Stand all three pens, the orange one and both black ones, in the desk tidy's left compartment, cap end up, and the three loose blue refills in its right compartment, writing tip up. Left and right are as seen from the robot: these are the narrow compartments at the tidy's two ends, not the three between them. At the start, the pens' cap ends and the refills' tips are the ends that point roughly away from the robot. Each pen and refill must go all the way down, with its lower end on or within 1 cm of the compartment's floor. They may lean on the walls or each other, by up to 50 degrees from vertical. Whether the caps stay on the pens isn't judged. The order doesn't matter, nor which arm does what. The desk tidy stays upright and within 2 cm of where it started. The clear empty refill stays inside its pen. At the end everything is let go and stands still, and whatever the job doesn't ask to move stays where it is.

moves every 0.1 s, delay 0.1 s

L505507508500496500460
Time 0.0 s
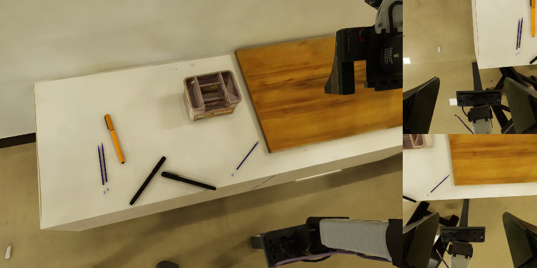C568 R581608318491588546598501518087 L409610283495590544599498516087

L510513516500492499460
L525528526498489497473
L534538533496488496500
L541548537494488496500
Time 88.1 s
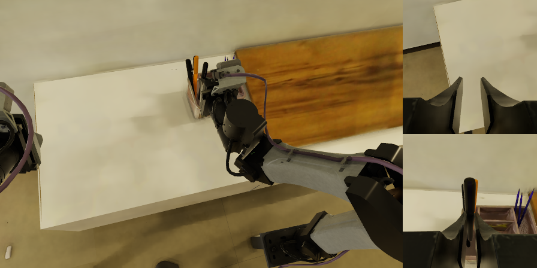C568 R516647340467510594594504533009 L431635296499558581600499502024

R500539498495500496492
R502529497496500497492
R503520496497500498492
R503514496
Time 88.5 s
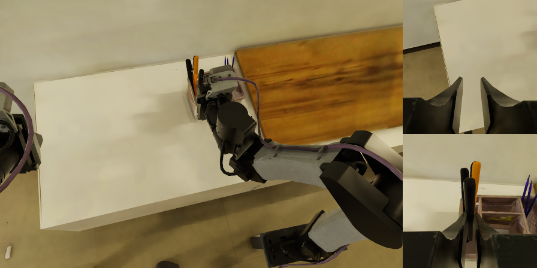C568 R515655341467514593594501533009 L431635296499558581600499502024

R503515495
R503516495498500498492
R503515495497500498492
R502511497
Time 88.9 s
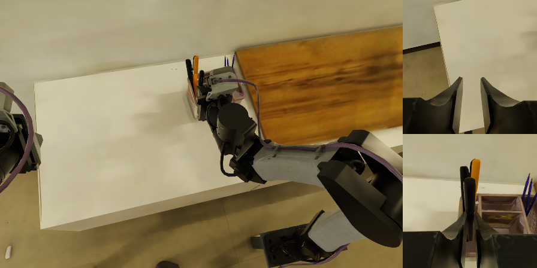C568 R515657340467515593594501533009 L431635296499558581600499502024

R501504498
R500503498
R500503499
R500502499
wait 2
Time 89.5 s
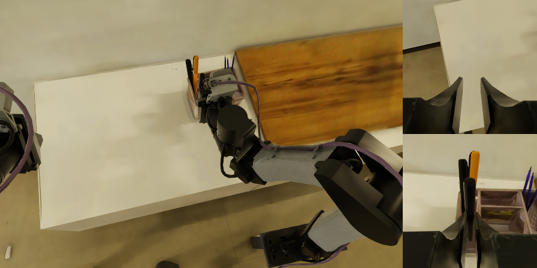C568 R516658340467516593594501533009 L431635296499558581600499502024

hold
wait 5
R500501500500500499524
R500501500500500499524
R500501500500500500519
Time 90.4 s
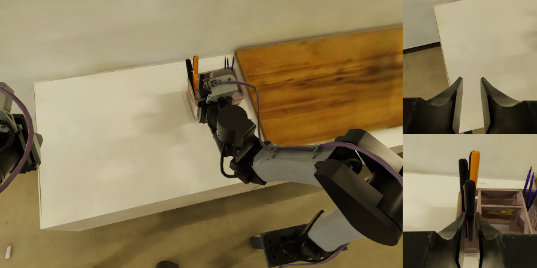C568 R516658340467516593594501533022 L431635296499558581600499502024

hold
hold
hold
hold
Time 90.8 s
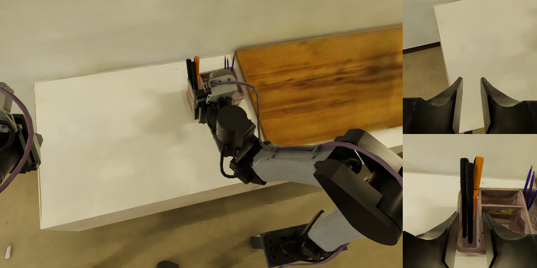C568 R516658340468516593594501533032 L431635296499558581600499502024

R500489500502500502500
R500477500504500504500
R513491479493501496500
R526505458481503487500
R532495443475503485500
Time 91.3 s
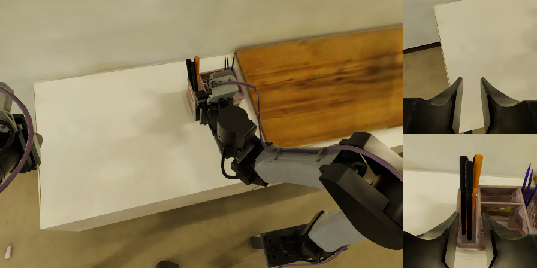C568 R517658337468520593595500533032 L431635296499558581600499502024

R533488438473503485500
R522474453480502491500
R508460471488501499500
R504471486493501500500
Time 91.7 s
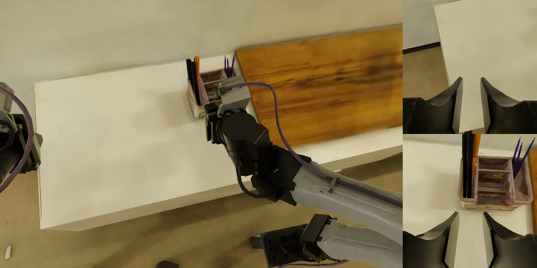C568 R522649321469538587594499534032 L431635296499558581600499502024

R505485492496501500500
R506493495497501499500
R503490497
R501487499
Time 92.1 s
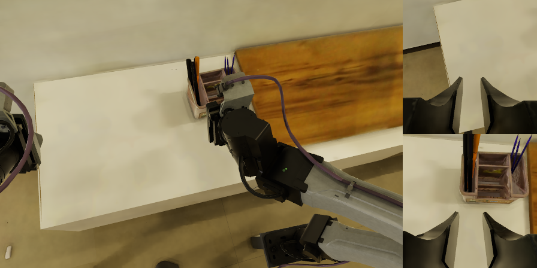C568 R523647318471544585594499533032 L431635296499558581600499502024

R499484500502501503500
R498483501502500503500
R498485502502500503500
R500492502
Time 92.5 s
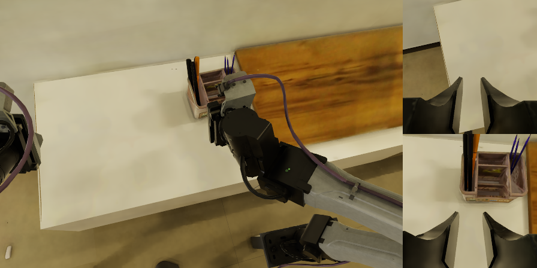C568 R523645318470544585594500533032 L431635296499558581600499502024

hold
R501502500
R501502500
hold
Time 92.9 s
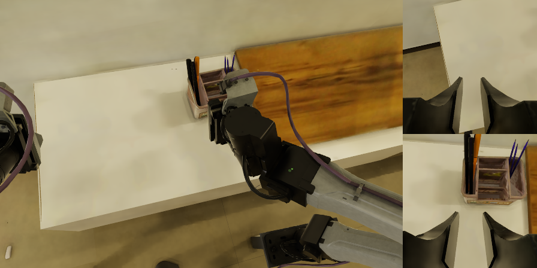C568 R523643318470542585594501533032 L431635296499558581600499502024

hold
hold
hold
hold
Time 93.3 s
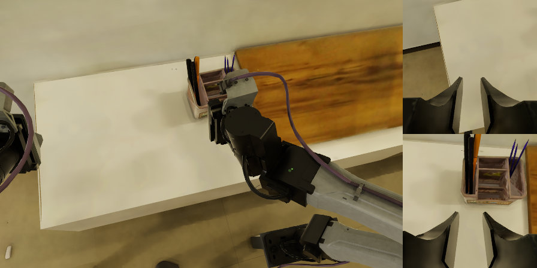C568 R523643318470543585594501533032 L431635296499558581600499502024

hold
hold
hold
hold
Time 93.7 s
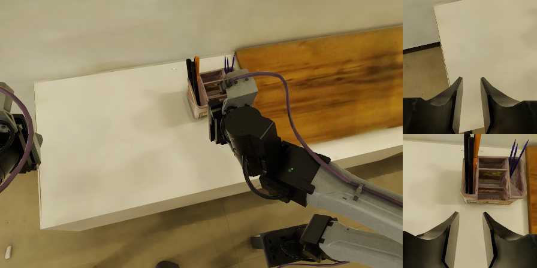C568 R523643318470543585594501533032 L431635296499558581600499502024

hold
hold
hold
hold
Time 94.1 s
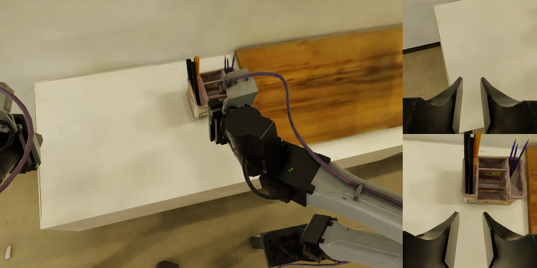C568 R523643318470543585594501533032 L431635296499558581600499502024

done
